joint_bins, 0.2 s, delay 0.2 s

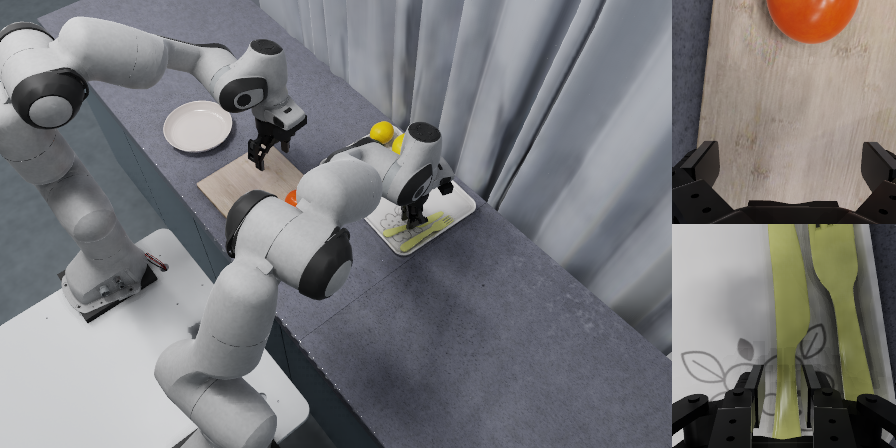R joints 11 28 3 -103 -2 131 -14, 636 -141 38, 0 0 -100, -29 -96 0, 23. L joints 0 -4 -10 -135 -7 125 28, 454 187 114, -11 -7 -99, -97 -19 12, 85. Camera -25 -664 1265, 35 43 -83, 78 -63 0

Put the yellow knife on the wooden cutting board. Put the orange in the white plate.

128 128 128 128 128 128 128 70 122 131 121 129 135 134 121 255
